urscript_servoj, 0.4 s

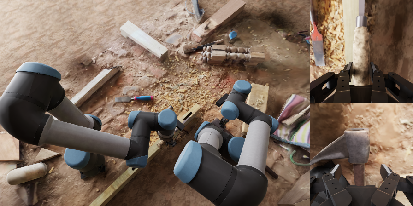R joints -286 -127 151 -105 -98 -77, 188 -405 98, -22 -2 -98, 64 -76 -13, 75. L joints -205 -93 124 -121 -90 -50, 78 -38 148, 0 1 -100, -74 -67 -1, 31. Camera -189 1 1053, 48 1 -88, -3 -100 -2
servoj([-4.9923, -2.2162, 2.6374, -1.8323, -1.7164, -1.3458]) # right
rq_move(30) # right
servoj([-3.5692, -1.6238, 2.1704, -2.1068, -1.5748, -0.8658]) # left
rq_move(161) # left

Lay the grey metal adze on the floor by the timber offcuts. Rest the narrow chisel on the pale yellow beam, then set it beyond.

servoj([-4.7835, -2.0233, 2.2972, -1.6580, -1.6781, -1.1388]) # right
rq_move(29) # right
servoj([-3.7516, -1.5051, 2.1854, -2.2464, -1.5753, -1.0477]) # left
rq_move(255) # left
